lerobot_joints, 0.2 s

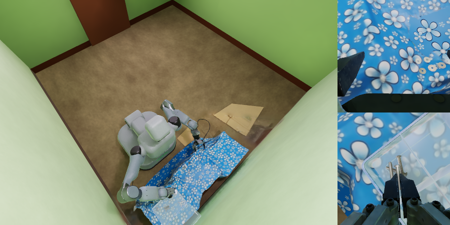R joints -116 -50 49 117 96 -18 -3, 401 -165 67, 18 29 -94, 85 -53 0, 4. L joints 121 -72 -71 -135 -26 29 34, 295 320 108, 77 -26 -59, -29 -96 4, 101. Camera 440 -253 1860, -36 31 -88, 66 76 0
{"right_j1.pos": -116.0, "right_j2.pos": -50.3, "right_j3.pos": 48.7, "right_j4.pos": 116.7, "right_j5.pos": 96.2, "right_j6.pos": -18.3, "right_j7.pos": -2.6, "right_grip.pos": 3, "left_j1.pos": 121.3, "left_j2.pos": -71.6, "left_j3.pos": -70.8, "left_j4.pos": -134.6, "left_j5.pos": -25.8, "left_j6.pos": 29.3, "left_j7.pos": 33.5, "left_grip.pos": 100}

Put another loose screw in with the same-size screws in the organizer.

{"right_j1.pos": -117.1, "right_j2.pos": -50.5, "right_j3.pos": 48.8, "right_j4.pos": 116.2, "right_j5.pos": 95.7, "right_j6.pos": -17.7, "right_j7.pos": -2.2, "right_grip.pos": 2, "left_j1.pos": 121.3, "left_j2.pos": -71.6, "left_j3.pos": -70.8, "left_j4.pos": -134.6, "left_j5.pos": -25.8, "left_j6.pos": 29.3, "left_j7.pos": 33.5, "left_grip.pos": 100}
